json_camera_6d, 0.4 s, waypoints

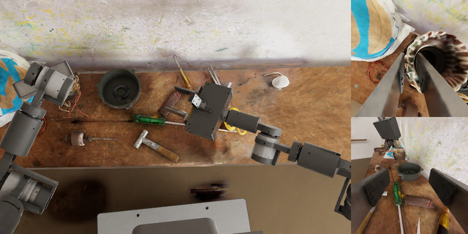R -4 -53 1126, -88 -30 36, 41 -85 31, 64. L -396 -106 1176, -19 -1 98, 88 -44 17, 15. Camera 1195, 0 -33 -94
{"right": {"position": [-0.004, -0.053, 1.126], "rotation": [-0.218, -0.428, -0.877, 0.415, -0.854, 0.314], "gripper": 0.064}, "left": {"position": [-0.396, -0.106, 1.176], "rotation": [-0.428, -0.899, -0.095, 0.883, -0.439, 0.169], "gripper": 0.015}}

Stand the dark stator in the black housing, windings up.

{"right": {"position": [-0.004, -0.053, 1.126], "rotation": [-0.217, -0.428, -0.877, 0.415, -0.854, 0.314], "gripper": 0.064}, "left": {"position": [-0.391, -0.117, 1.150], "rotation": [-0.429, -0.897, -0.109, 0.882, -0.442, 0.162], "gripper": 0.000}}
